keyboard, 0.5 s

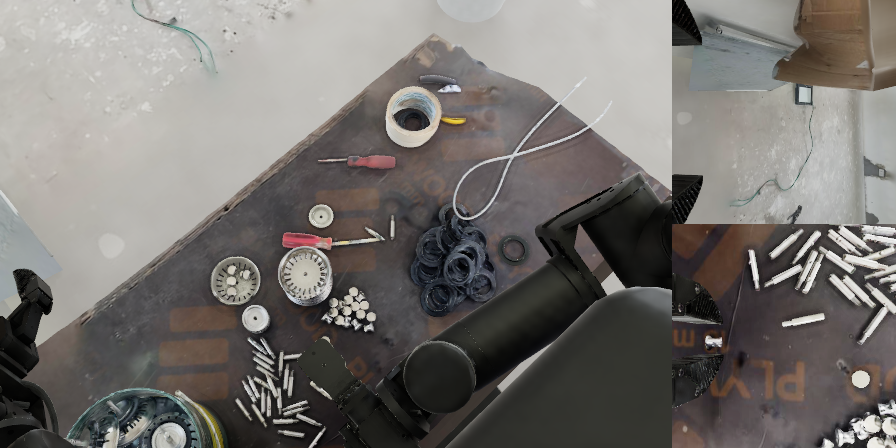R 49 958 -8, -1 100 0, 74 1 67, 27. L -450 746 145, -51 57 64, 78 0 62, 105. Camera 995, 0 95 31, 100 0 0

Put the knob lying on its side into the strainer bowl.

R> d3 f15 w1
